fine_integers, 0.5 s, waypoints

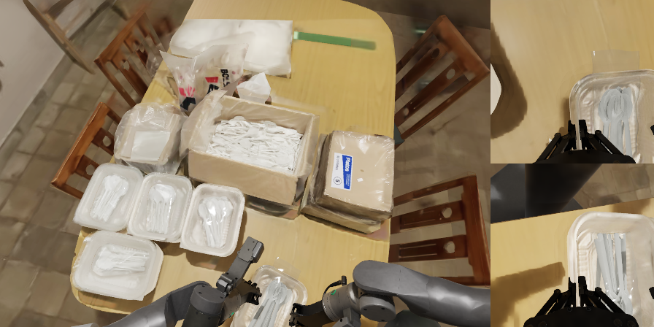R 126 -169 44, -11 56 -82, 69 64 34, 4. L 240 -102 44, 4 -41 -91, -71 -65 26, 5. Camera 251 -87 803, 39 -14 -91, -33 -94 0
12553,-16886,4358,-9716,-25521,-7197,371,23968,-10207,4445,25407,-10522,2846,518

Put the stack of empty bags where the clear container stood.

13441,-20381,9358,-9671,-25543,-7211,2636,25910,-7710,10445,25931,-9893,3894,2996
